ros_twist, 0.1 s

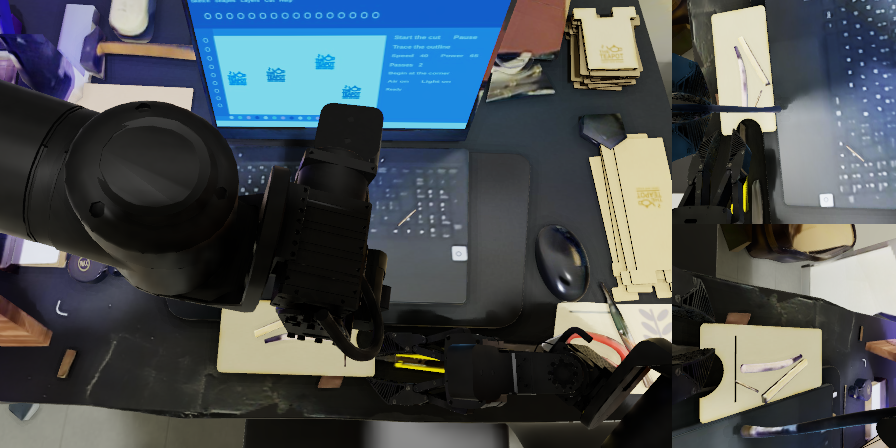R 153 16 35, -2 79 -61, 100 3 0, 25. L 200 59 189, -8 1 -100, -9 -100 0, 8. Camera 153 30 716, 27 7 -96, 6 -100 -6

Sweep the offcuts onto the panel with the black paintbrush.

right_twist: {linear: {x: 0.000, y: 0.000, z: 0.000}, angular: {x: 0.00, y: 0.00, z: 0.00}}
right_gripper: {position: 0.018}
left_twist: {linear: {x: 0.093, y: -0.086, z: 0.004}, angular: {x: -0.01, y: 0.01, z: 0.71}}
left_gripper: {position: 0.002}
